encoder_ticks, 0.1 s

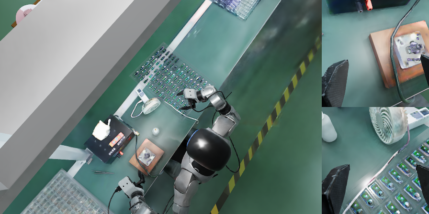R joints 6 -28 -28 -48 7 59 68, 226 -170 113, 61 59 -53, 69 -73 -3, 68. L joints 33 67 66 -31 -80 76 -27, 192 256 135, 59 -38 -71, -31 -92 24, 70. Camera 115 142 1213, 15 -21 -97, -81 -59 0
2119,1730,1730,1507,2131,2725,2827,68,2429,2814,2794,1691,1137,2914,1741,70

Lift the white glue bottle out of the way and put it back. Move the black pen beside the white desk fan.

2119,1766,1938,1555,2107,2558,2770,61,2425,2759,2693,1654,1086,2912,1838,40
